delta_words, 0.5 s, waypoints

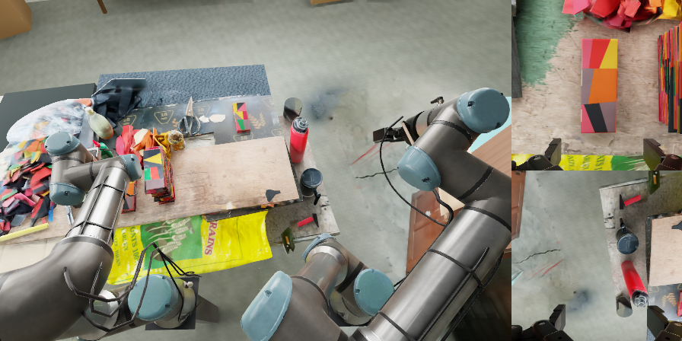R 382 622 461, -1 89 46, -100 -1 0, 87. L -523 905 430, 0 100 -1, 98 0 18, 87. Camera 1046, 0 86 50, 100 0 0

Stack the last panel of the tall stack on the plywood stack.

R open 1 L up 52 near 1 tipaway 0 open 1
